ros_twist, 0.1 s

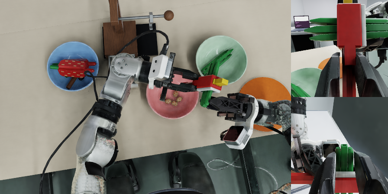R 242 -117 188, 21 86 47, -15 -44 88, 23. L 283 -107 162, -36 -93 9, -93 36 -2, 15. Camera 146 27 816, 19 -2 -98, -12 -99 0

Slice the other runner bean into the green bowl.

right_twist: {linear: {x: 0.000, y: 0.000, z: 0.000}, angular: {x: 0.00, y: 0.00, z: 0.00}}
right_gripper: {position: 0.036}
left_twist: {linear: {x: 0.006, y: -0.003, z: -0.001}, angular: {x: 0.00, y: 0.01, z: 0.04}}
left_gripper: {position: 0.000}
